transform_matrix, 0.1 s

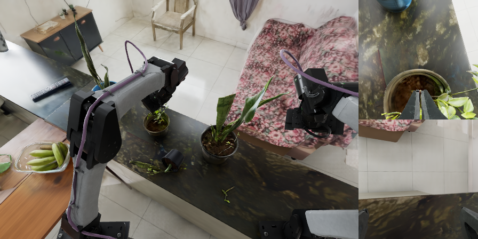R 288 -398 201, 23 -53 -82, -42 -81 41, 89. L 427 151 156, 34 41 -85, 76 -65 -1, 2. Camera -42 41 692, 59 0 -80, -1 -100 0
right matrix: 0.880 -0.418 0.226 0.288 -0.249 -0.810 -0.530 -0.398 0.405 0.410 -0.817 0.201; gripper: 0.089
left matrix: 0.559 0.758 0.338 0.427 0.640 -0.653 0.406 0.151 0.528 -0.011 -0.849 0.156; gripper: 0.002

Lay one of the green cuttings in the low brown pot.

right matrix: 0.880 -0.419 0.226 0.288 -0.249 -0.810 -0.530 -0.398 0.405 0.410 -0.817 0.200; gripper: 0.090
left matrix: 0.559 0.758 0.336 0.426 0.642 -0.652 0.404 0.151 0.525 -0.010 -0.851 0.155; gripper: 0.000
